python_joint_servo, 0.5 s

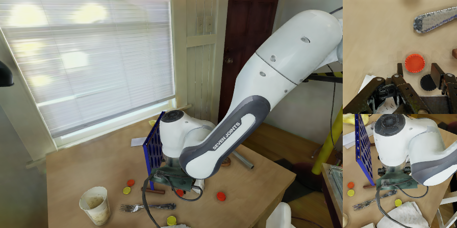R joints 19 41 -8 -104 2 144 96, 634 127 28, 1 -5 -100, 99 12 0, 46. Camera 429 522 601, 42 -78 -47, -89 -45 -7
arm.servo_j([0.336, 0.720, -0.135, -1.812, 0.032, 2.516, 1.670])
arm.gripper.move(0.046)

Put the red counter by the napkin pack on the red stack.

arm.servo_j([0.327, 0.744, -0.128, -1.808, 0.046, 2.533, 1.663])
